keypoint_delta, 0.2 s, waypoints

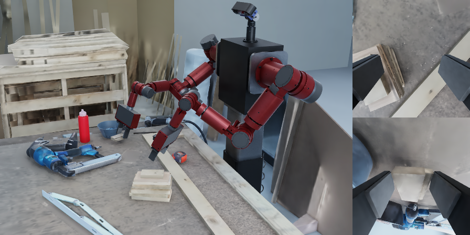R -297 834 2026, -30 95 -10, 67 14 -73, 50. L -80 738 1568, -43 88 19, 46 4 89, 78. Camera 893, 0 34 94, 100 0 0

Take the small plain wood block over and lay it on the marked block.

R500500500505501495495499505 L493493559545505505491499547
